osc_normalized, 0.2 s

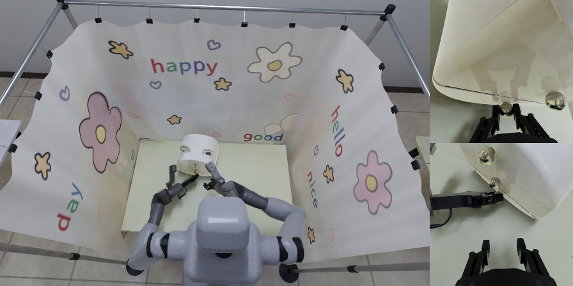R 365 69 158, 44 42 -79, 60 -79 -8, 40. L 444 153 47, 67 -60 -43, -8 -64 77, 21. Camera -86 38 1427, 49 0 -87, 3 -100 1

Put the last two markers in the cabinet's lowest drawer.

[0.000, 0.000, 0.000, 0.000, 0.000, 0.000, -0.13, 0.006, -0.005, 0.005, 0.000, 0.000, 0.000, -0.04]
